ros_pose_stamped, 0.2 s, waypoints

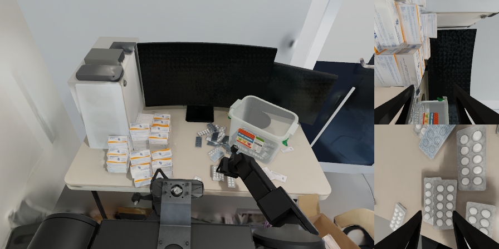R 522 -172 36, 28 44 -85, -1 -89 -46, 43. L 403 99 160, 98 19 -4, 4 -2 100, 56. Camera -124 -22 945, 73 2 -69, 4 -100 1
right_pose: {position: {x: 0.5217, y: -0.1723, z: 0.0365}, orientation: {x: -0.962, y: 0.039, z: -0.134, w: 0.234}}
right_gripper: {position: 0.0427}
left_pose: {position: {x: 0.4028, y: 0.0990, z: 0.1600}, orientation: {x: 0.465, y: 0.551, z: 0.540, w: 0.434}}
left_gripper: {position: 0.0555}

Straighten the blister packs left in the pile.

right_pose: {position: {x: 0.5200, y: -0.1753, z: 0.0241}, orientation: {x: -0.965, y: 0.040, z: -0.127, w: 0.225}}
right_gripper: {position: 0.0436}
left_pose: {position: {x: 0.4028, y: 0.0990, z: 0.1600}, orientation: {x: 0.465, y: 0.551, z: 0.541, w: 0.434}}
left_gripper: {position: 0.0565}
